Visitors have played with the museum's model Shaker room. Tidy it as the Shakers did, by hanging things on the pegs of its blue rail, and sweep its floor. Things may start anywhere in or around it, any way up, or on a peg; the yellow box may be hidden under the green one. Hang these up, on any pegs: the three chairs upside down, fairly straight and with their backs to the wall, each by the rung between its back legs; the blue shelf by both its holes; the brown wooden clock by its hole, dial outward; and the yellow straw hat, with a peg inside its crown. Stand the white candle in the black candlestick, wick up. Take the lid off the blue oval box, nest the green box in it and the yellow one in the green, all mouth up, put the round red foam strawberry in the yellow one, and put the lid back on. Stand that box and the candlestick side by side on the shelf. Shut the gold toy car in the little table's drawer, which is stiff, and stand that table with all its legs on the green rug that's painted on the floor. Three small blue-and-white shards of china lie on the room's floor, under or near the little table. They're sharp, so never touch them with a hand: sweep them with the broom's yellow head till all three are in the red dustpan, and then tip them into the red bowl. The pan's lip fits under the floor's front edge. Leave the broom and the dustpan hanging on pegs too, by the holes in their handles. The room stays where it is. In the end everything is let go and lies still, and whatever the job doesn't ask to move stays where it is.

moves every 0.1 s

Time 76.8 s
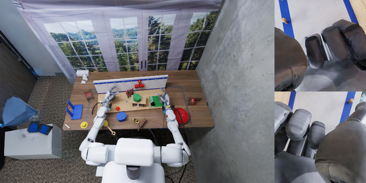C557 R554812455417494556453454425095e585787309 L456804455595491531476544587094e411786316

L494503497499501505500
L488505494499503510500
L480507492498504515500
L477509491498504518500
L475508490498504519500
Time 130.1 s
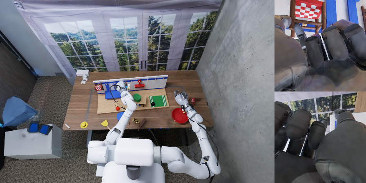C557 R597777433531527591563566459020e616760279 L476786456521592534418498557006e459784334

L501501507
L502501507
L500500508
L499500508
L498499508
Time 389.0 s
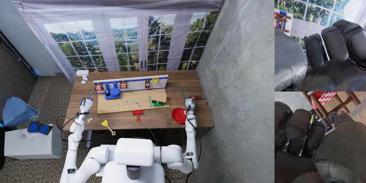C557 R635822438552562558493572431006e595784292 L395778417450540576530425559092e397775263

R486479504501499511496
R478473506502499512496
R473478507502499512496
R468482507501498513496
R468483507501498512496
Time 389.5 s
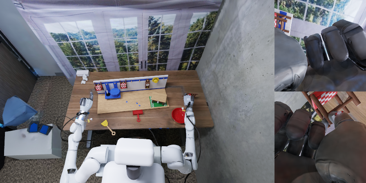C557 R623812441536571560478570431006e593785290 L395778417450540576530425559092e397775263

R467481508501499512496
R465483508501499512496
R475487506501499508496
R475488506501499508496
R470487507500499511496
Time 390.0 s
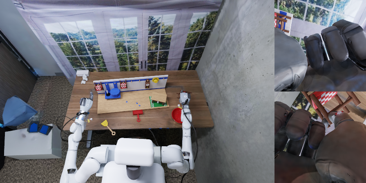C557 R609806444522576561467565431006e589788292 L395778417450540576530425559092e397775263

R463485508501498512496e492504506
R475488506501498508496e496502504
R474490505500498508496
R469488506500499510496
R463484507501498512496
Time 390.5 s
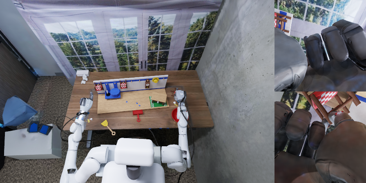C557 R595800447507578562458558431006e584790295 L395778417450540576530425559092e397775263

R473489506501498509496
R474490505500499508496
R469489505500499510496
R461486506501498512496
R473490505500499509496
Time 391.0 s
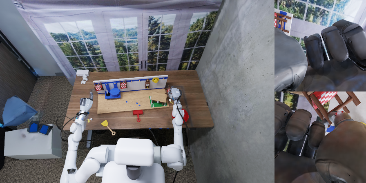C557 R581796450492578562450551430006e578792298 L395778417450540576530425559092e397775263

R473491505500499509496
R468490505500498511496e489502508
R460489505500498512496e487503508
R473491504500499507496
R470492504500498508496
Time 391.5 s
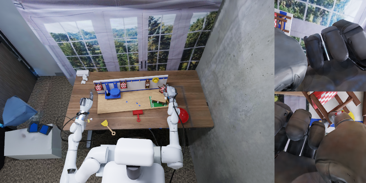C557 R567792452478576561444542429006e572794301 L395778417450540576530425559092e397775263

R467492504499498511496
R460490504499498512496
R472491503500499508496
R471493502500499509496
R467494502499499511496
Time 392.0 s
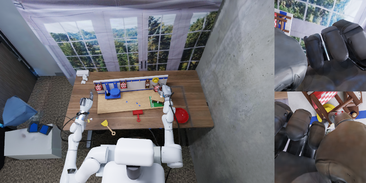C557 R553790454465572560439530427006e564795304 L395778417450540576530425559092e397775263

R459492502499498512496
R471493502499498508496
R471495500498498509496
R467495500498499511496
R458495499498498512496
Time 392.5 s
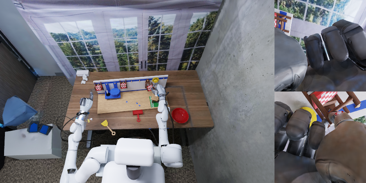C557 R537788454451566557436517425006e555795306 L395778417450540576530425559092e397775263

R471496500498498508496
R475497502498498508496
R475497503498499510496
R473498503498499510496
R478498503498499507496e497498506
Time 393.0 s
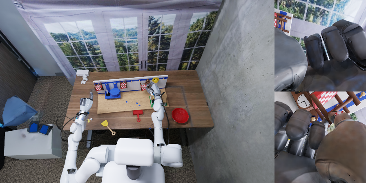C557 R525787455440559554436504423006e547794308 L395778417450540576530425559092e397775263

R484498502498500505496e503499505
R488498504499500504496
R489498505499499504496
R491498506499499504496
R492498506500500504496
